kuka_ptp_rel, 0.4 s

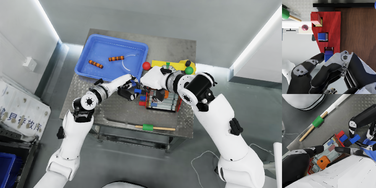R joints -80 -20 44 -83 20 -7 74, 488 -25 190, -15 6 -99, 61 79 -5, 21, tips -5 115 210, -5 154 203, -15 117 145, -33 120 143, -51 125 142. L joints -41 2 -11 -99 -46 42 -61, 530 31 106, 3 -97 -22, 100 3 -1, 13, tips 86 107 175, 86 153 179, 74 120 126, 90 120 117, 107 125 111. Camera 220 -48 799, 40 9 -91, 21 -98 0

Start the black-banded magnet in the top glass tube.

R: GRIP(27.6)
L: PTP_REL {A1 -0.81, A2 -2.39, A3 -1.93, A4 1.21, A5 -1.49, A6 1.17, A7 1.47}
L: GRIP(0.0)
